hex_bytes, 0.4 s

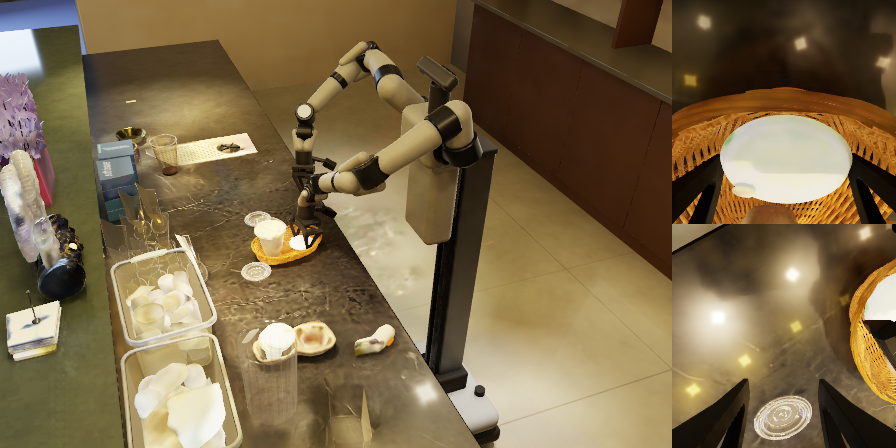R -110 1136 1870, -2 97 -26, -9 -26 -96, 44. L -110 1229 1703, -14 99 -10, 54 -1 -84, 78. Camera 1261, 0 56 83, 100 0 0

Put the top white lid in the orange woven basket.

8008008008008008007F78017FE7F48008008002EF
